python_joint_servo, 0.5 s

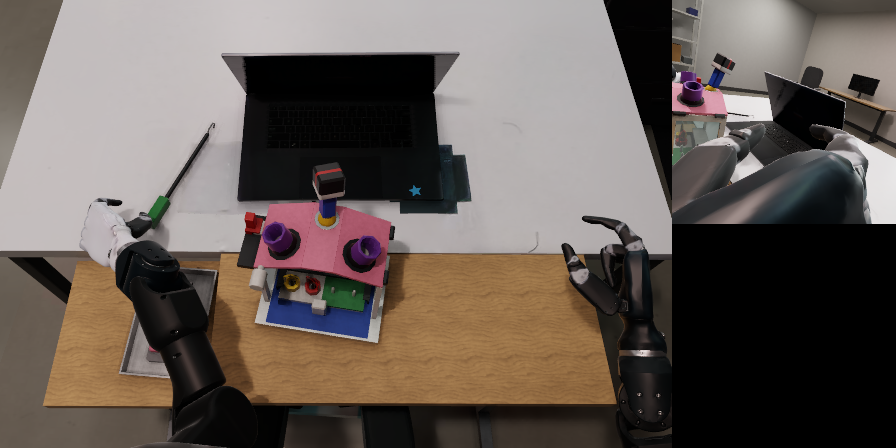R joints -16 -42 9 -2 18 -3 -12, 485 -300 233, 56 83 9, 79 -56 26, 39, tips 10 89 163, 11 149 178, -5 101 117, -19 108 113, -38 117 110. L joints -46 -7 50 17 81 31 -7, 562 368 58, 73 -12 -67, 32 93 18, 35, tips 10 100 159, 11 158 162, 26 112 111, 34 109 111, 57 108 108. Camera 133 -19 880, 47 4 -88, 9 -100 0
right.servo_j([-0.275, -0.724, 0.166, -0.037, 0.321, -0.047, -0.205])
right.gripper.move(0.039)
right.move_thumb(0.010, 0.089, 0.163)
right.move_index(0.011, 0.149, 0.178)
right.move_middle(-0.005, 0.101, 0.117)
right.move_ring(-0.019, 0.108, 0.113)
right.move_little(-0.038, 0.117, 0.110)
left.servo_j([-0.806, -0.129, 0.878, 0.300, 1.411, 0.541, -0.130])
left.gripper.move(0.035)
left.move_thumb(0.010, 0.100, 0.159)
left.move_index(0.011, 0.158, 0.162)
left.move_middle(0.026, 0.112, 0.111)
left.move_ring(0.034, 0.109, 0.111)
left.move_little(0.057, 0.108, 0.108)

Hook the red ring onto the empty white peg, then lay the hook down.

right.servo_j([-0.150, -0.728, 0.091, -0.137, 0.253, 0.015, -0.346])
right.gripper.move(0.046)
right.move_thumb(0.010, 0.090, 0.163)
right.move_index(0.011, 0.148, 0.178)
left.servo_j([-0.965, -0.173, 1.137, 0.373, 1.590, 0.546, -0.214])
left.gripper.move(0.032)
